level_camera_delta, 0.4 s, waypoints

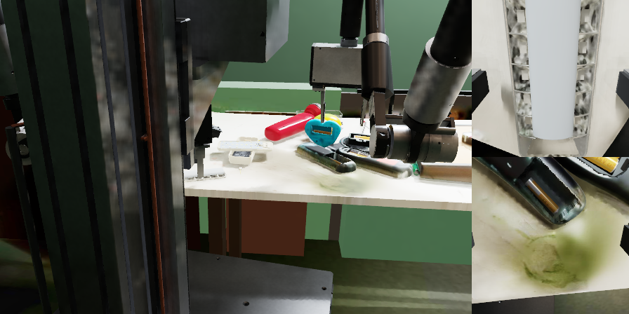R 239 325 991, 0 100 1, 97 0 -24, 79. L -86 417 943, 0 100 1, 23 1 -97, 67. Camera 446, 0 39 92, 100 0 0

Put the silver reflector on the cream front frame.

R497501498500499500501 L500509500500500501499
